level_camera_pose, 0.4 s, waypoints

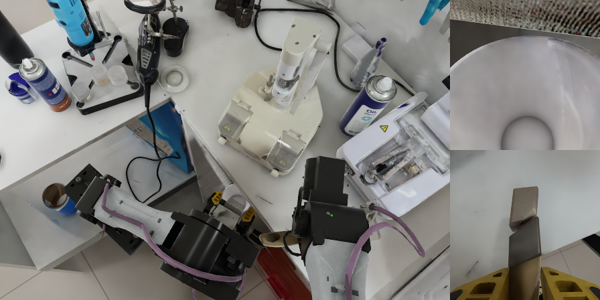R 167 715 94, 20 98 9, 18 5 -98, 22. L 28 913 194, 49 28 83, 86 1 -51, 59. Camera 829, 0 94 34, 100 0 0
R542679273520598509518505402022 L507728299549528583586501449059

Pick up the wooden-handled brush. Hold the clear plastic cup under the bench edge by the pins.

R538679278512599507518505402000 L508728296553528580583501444059
